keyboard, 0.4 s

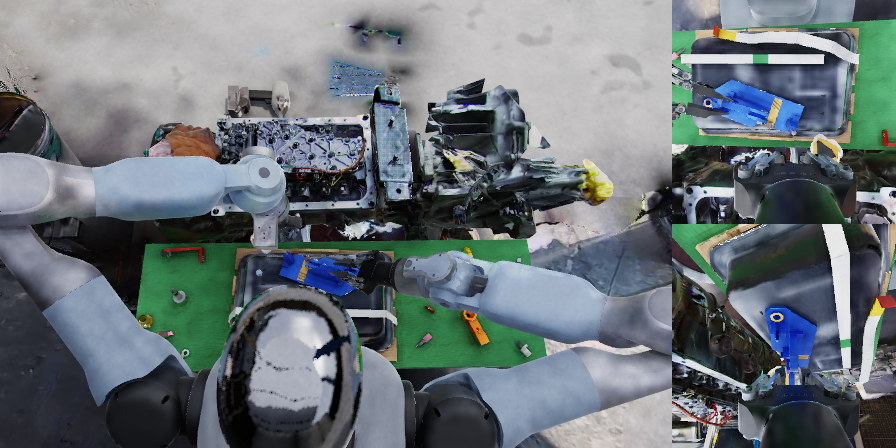R 13 1077 342, -71 64 28, -36 0 -93, 21. L -95 1060 402, 9 100 4, -100 9 0, 14. Camera 1726, 1 92 38, 100 -1 0

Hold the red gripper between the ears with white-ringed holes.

R> d18 r22 s4 q1 l1 L> a51 r8 w6 q16 l5 z5
